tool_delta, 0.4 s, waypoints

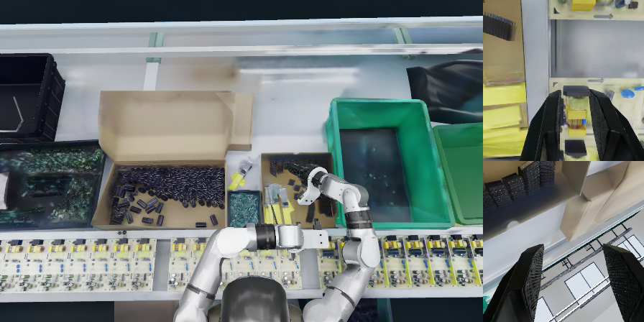R 157 854 346, -49 62 61, -83 -54 -12, 45. L 162 919 124, 25 97 4, 2 4 -100, 21. Camera 1006, -1 92 39, 100 1 0

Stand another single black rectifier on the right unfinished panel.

R500500500500500500501 L497500505499500500489
